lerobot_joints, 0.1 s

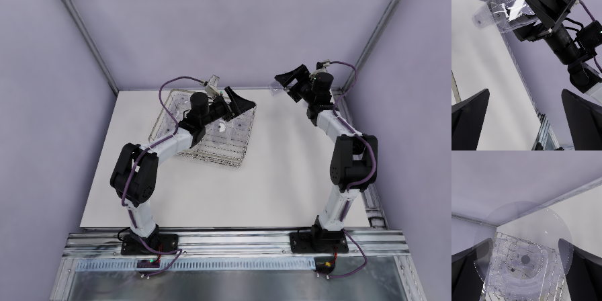R joints 1 109 81 17 -22 52, 563 -206 240, 90 40 -17, 9 -56 -82, 80. L joints -29 107 74 28 26 -56, 426 -52 257, 57 -82 -6, -41 -34 85, 85. Camera -163 16 948, 51 1 -86, -1 -100 -2
{"right_j1.pos": 0.9, "right_j2.pos": 109.4, "right_j3.pos": 81.0, "right_j4.pos": 17.3, "right_j5.pos": -22.3, "right_j6.pos": 52.0, "right_grip.pos": 89, "left_j1.pos": -29.5, "left_j2.pos": 106.7, "left_j3.pos": 74.2, "left_j4.pos": 28.5, "left_j5.pos": 25.9, "left_j6.pos": -56.1, "left_grip.pos": 95}

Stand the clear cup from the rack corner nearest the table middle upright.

{"right_j1.pos": 1.6, "right_j2.pos": 115.6, "right_j3.pos": 89.3, "right_j4.pos": 7.8, "right_j5.pos": -10.8, "right_j6.pos": 25.9, "right_grip.pos": 68, "left_j1.pos": -27.0, "left_j2.pos": 113.4, "left_j3.pos": 89.0, "left_j4.pos": 2.8, "left_j5.pos": 37.4, "left_j6.pos": -21.4, "left_grip.pos": 94}
